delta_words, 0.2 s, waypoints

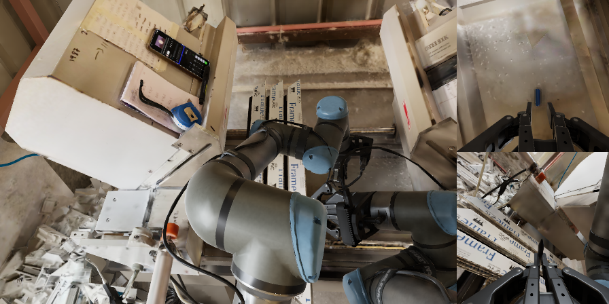R 81 770 433, -77 52 38, -14 -71 69, 7. L 227 976 638, 19 98 -8, -36 0 -93, 30. Camera 1060, -10 78 62, 99 13 0

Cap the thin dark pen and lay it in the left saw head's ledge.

R up 1 near 1 tipaway 1 ccw 1 close 7 L down 5 near 1 tipaway 0 open 1
